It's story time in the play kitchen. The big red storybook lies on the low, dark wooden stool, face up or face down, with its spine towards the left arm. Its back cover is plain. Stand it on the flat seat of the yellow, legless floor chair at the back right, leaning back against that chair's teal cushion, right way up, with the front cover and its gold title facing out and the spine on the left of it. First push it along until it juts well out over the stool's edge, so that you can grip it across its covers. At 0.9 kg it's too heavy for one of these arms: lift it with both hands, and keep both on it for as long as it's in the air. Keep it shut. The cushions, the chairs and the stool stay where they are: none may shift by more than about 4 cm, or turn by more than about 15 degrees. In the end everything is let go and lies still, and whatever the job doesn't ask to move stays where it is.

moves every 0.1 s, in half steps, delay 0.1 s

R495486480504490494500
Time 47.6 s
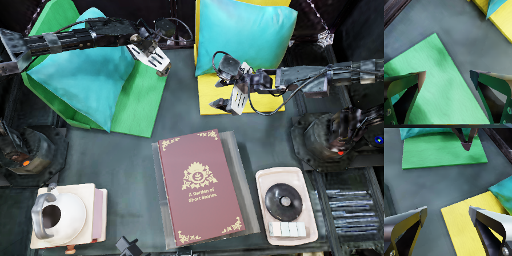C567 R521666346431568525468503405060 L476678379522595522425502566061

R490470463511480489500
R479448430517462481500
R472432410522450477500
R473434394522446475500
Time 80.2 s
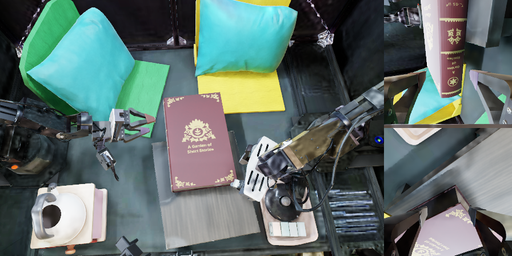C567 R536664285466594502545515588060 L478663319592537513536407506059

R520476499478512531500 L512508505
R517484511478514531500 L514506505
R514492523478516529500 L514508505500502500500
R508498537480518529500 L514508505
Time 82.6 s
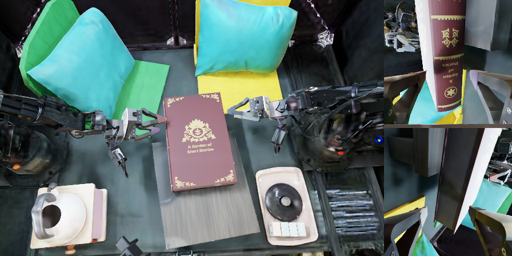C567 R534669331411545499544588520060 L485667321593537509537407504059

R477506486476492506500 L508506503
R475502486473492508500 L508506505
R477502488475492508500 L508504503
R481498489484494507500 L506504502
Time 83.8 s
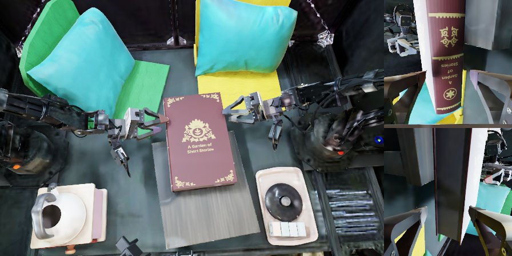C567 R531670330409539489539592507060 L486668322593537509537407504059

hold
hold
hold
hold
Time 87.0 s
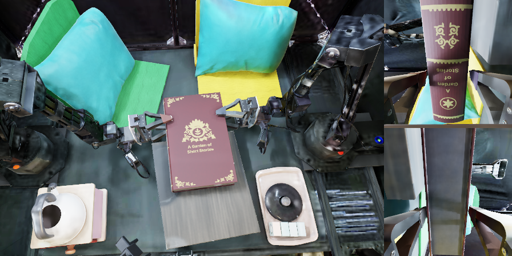C567 R523671329401500483500600501060 L491669324599498513498400499060

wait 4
R502500500500500500460 L500498500500500500460
R500500500500498500460 L502498498500500500460
R500500500500500500460 L500500500500500500460
R500500502500500500460 L500500500500500500460
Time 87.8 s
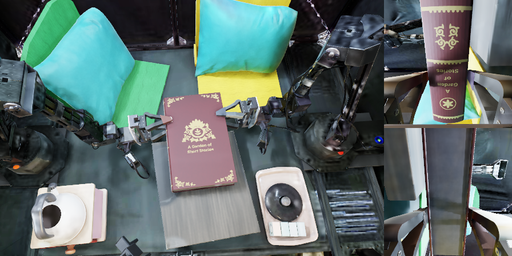C567 R523671329401501483500600501051 L491669323599498513498400499051

R500500500500500500460 L500500500500500500460
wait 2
R506480504 L508478503
R514460505 L514458505
R512466507 L512464505
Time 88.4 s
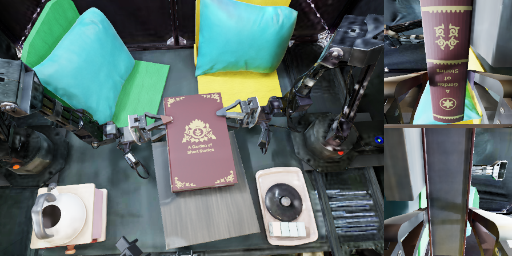C567 R523669329402501482501600502051 L492667323599499512499400498051

R507482509 L508478507
R504494506 L504492506
R501496508 L503494508
R501496508 L504494506
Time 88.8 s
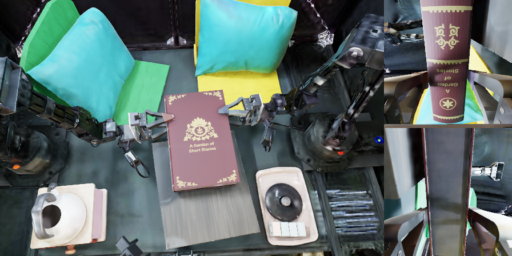C567 R524666329402501481501600502051 L493664323599499512499400498051

R501496508 L504494506
R501496508 L502496506
R501496508 L502494506
R501498508 L502496504
R501498508 L502494504
R499498508 L502494504
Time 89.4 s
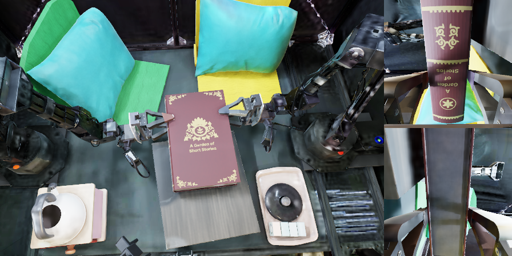C567 R524666329402501481501600502051 L493664323599499512499400498051

R507482511506502502490 L509482509504498498490
R517468515510504503490 L517466513510500499490
R525452520516504503490 L525448516514500499490
R529446518518502503490 L529442518516500501490
R542436527528502504490 L542430527528500500490
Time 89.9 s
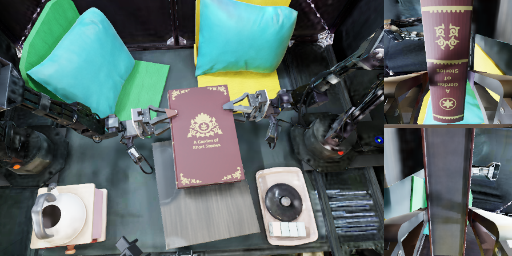C567 R528661331402501483500600508051 L496659325599499512499400493051

R554428536538504505490 L554422536538502501490
R559426544544504503490 L559420548542502501490
R559430548544504503490 L559422552544502501490
R556436556546504503490 L554424560544502501490
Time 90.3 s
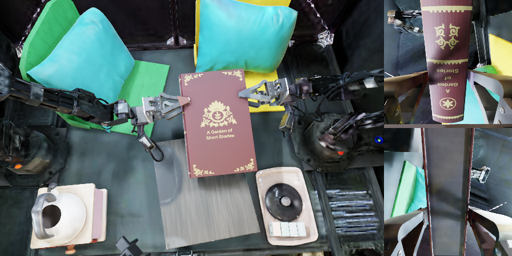C567 R539647336401503484498595532051 L507646331600498509501405468051

R552436566546504503490 L554422566544502501490
R549438569546504503490 L551424570544500499490
R549440573546504505490 L549426571544500499490
R547448571546506503490 L549434571544500499490
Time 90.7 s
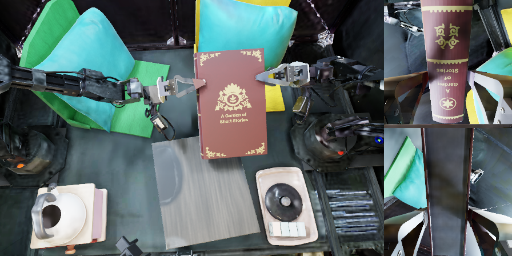C567 R548637345401505486496583555051 L516636341600499507503417444051

R545454573546506503490 L547436571546502497490
R543464571548506503490 L543448569546502497490
R539470571548506505490 L543454569546500497490
R537482569546504505490 L540462565546500497490
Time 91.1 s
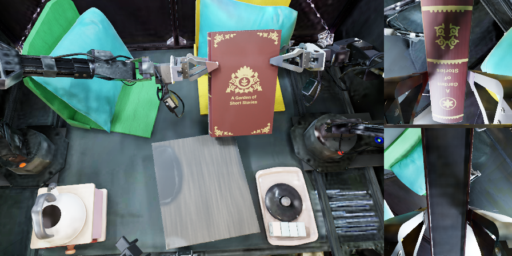C567 R555631354401506490496568574051 L522631350600499505503433426051

R536488567546504505490 L538470565544500497490
R534504566546504503490 L538486563544502495490
R532516566546504505490 L536498565546502495490
R524530566536504504490 L528512562536502494490
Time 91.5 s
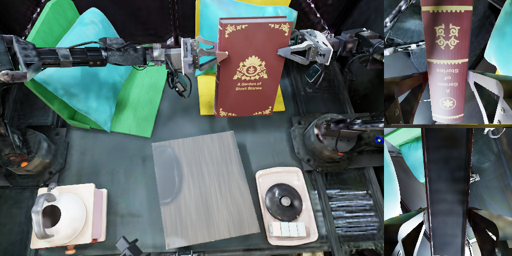C567 R561632363400506493496546589051 L529631359600500503503455411051

R514536555526502504490 L520516553526502494490
R509534549520500501490 L513516545520500493490
R505528540518500501490 L512510535518500495490
R504520532514500503490 L510502529514500495490
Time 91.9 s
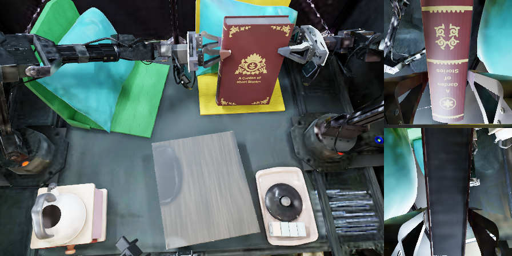C567 R564638370400506495497533594051 L532638367600500502502467405051

R500516528510500501490 L507498522510502495490
R498512524508500501490 L505496520507500492490
R497510522506498500490 L503496518507500492490
R495510522506498500490 L501494516504500494490
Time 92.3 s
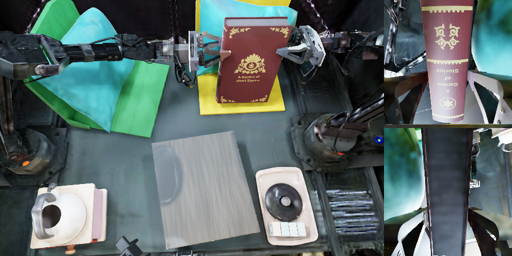C567 R565642373400506495497530595051 L532642370600500501501470405051

R495508522506498502490 L501492514506500494490
R495508520506500502490 L501494514506500494490
R497506520506500500490 L503490516507500492490
R497502518506500500490 L503486512507500492490
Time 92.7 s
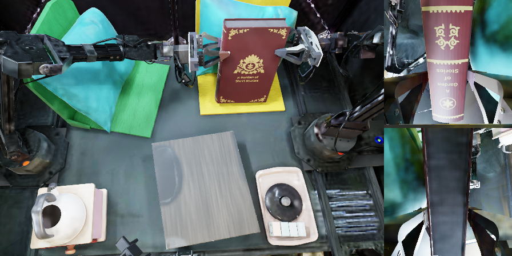C567 R565645374400505495497531595051 L532644372600500501501469405051

R497500514508498501490 L503486510506500494490
R495502512508498501490 L501484508506498494490
R495500512508498501490 L504484506508500495490
R497500512508500501490 L504484506508500497490
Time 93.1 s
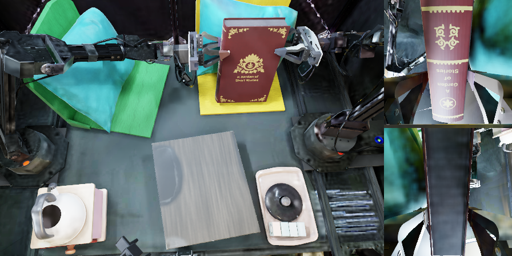C567 R565645375400505495497531595051 L532644372600500501501469405051

R497500512508500499490 L504484506508500497490
R497502510 L502486504506500496490
R498502506 L504486500
R498500504 L502488498
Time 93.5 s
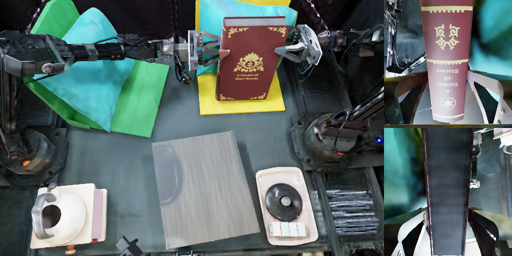C567 R564644376400505495496528596051 L532644373600499502501472404051

L502486500
L502488498
L502488498
R498500500500500500514 L500494500500500498514
R498500498502500500510 L500494500500500500511
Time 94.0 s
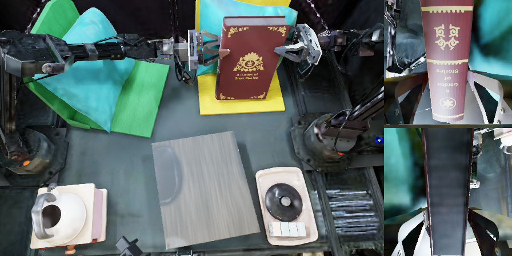C567 R564644376400505495497527596051 L532644373600499502501473404051

R498500498502500500508 L498498500500500500509
R500498496 L496514496
R512496497 L482518495
R526496498 L470518494500500506500
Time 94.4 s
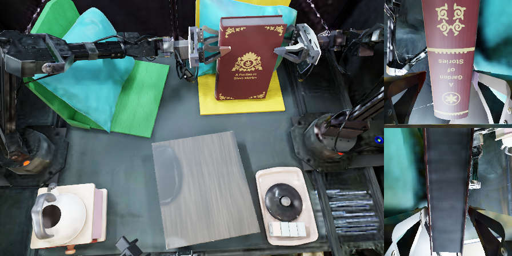C567 R564645377400505495497527596059 L533641374600496502500473404060

R546494501 L450516493500500506500
R558492502 L438516496499498508500
R546496501 L448520501499498508500
R545472487 L449498489499498508500
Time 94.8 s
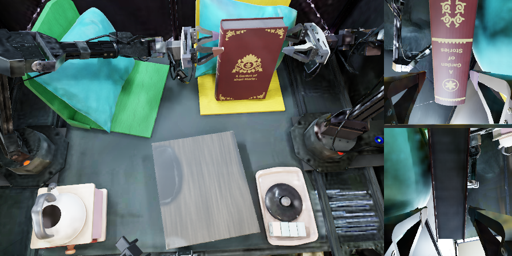C567 R571643376400505495497527596059 L527639372600494501499474404060

R548448473 L446478468497500510500
R538456478 L460488473497500510500
R521478489 L475512486497498510500
R506494494 L486536497497498512500
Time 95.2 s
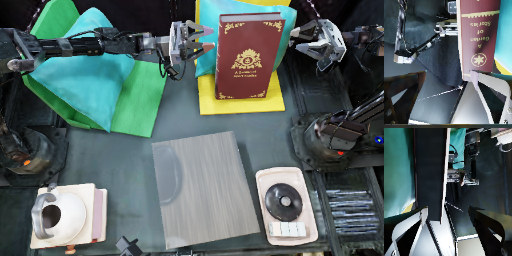C567 R577638374400505496498526596059 L520631369600493500499475403060

R504496496 L490538501495498512500
R506496498 L490536501497498510500
R504498498 L492534499497498510500
R504498500 L492526499497500508500
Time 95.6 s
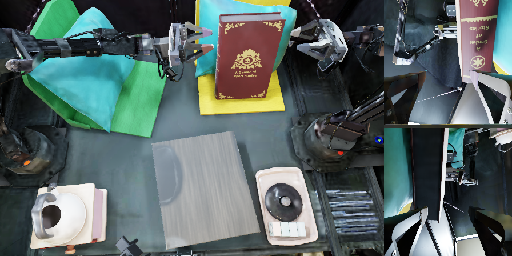C567 R577637373400505496497526596059 L520633369600495501500474403060

L494518502
L496510504
L498504502
L500504500
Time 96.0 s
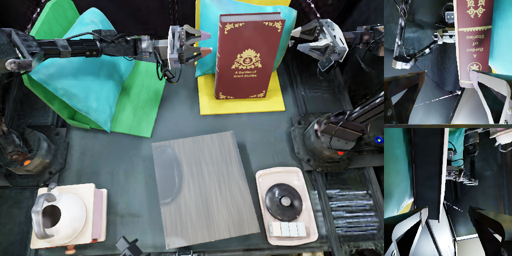C567 R577637373400505496497527596059 L519636369600498501500474404060

hold
hold
hold
hold
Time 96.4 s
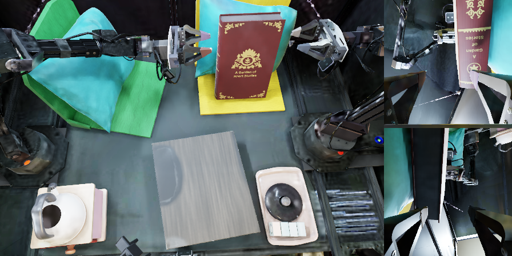C567 R577637373400505496497527596059 L519636369600498501500473404060

hold
hold
hold
hold
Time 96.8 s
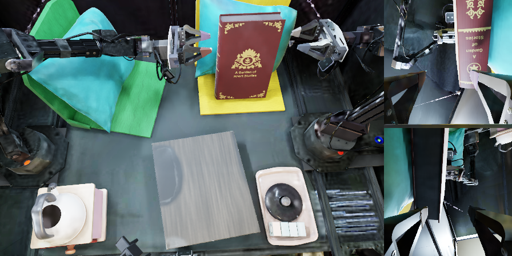C567 R577637373400505496497527596059 L519636369600498501500473404060

hold
hold
hold
hold
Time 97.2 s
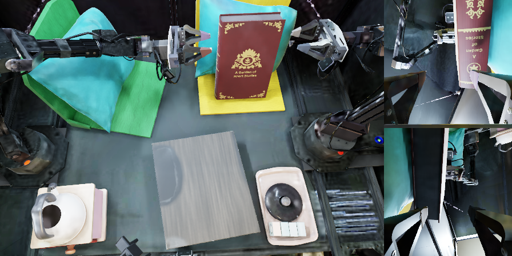C567 R577637373400505496497527596059 L519636369600498501501473404060

done
